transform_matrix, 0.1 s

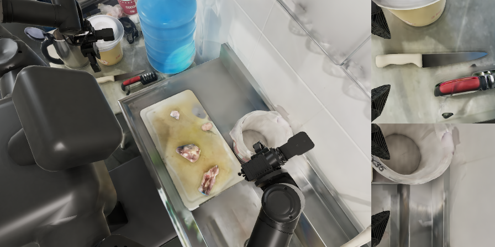R 509 -201 328, 51 -1 -86, -1 -100 0, 82. L 128 607 139, 1 0 -100, -28 -96 0, 76. Camera 172 -211 1080, 18 33 -93, 88 -48 0
right matrix: 0.863 -0.013 0.505 0.509 -0.012 -1.000 -0.006 -0.201 0.505 -0.001 -0.863 0.328; gripper: 0.082
left matrix: 0.960 -0.280 0.010 0.128 -0.280 -0.960 -0.004 0.607 0.011 0.001 -1.000 0.139; gripper: 0.076

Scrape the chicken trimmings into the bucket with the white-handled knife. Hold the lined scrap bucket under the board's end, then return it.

right matrix: 0.863 -0.014 0.505 0.520 -0.011 -1.000 -0.008 -0.194 0.505 0.001 -0.863 0.324; gripper: 0.080
left matrix: 0.960 -0.279 0.005 0.126 -0.279 -0.960 -0.004 0.612 0.005 0.002 -1.000 0.103; gripper: 0.075
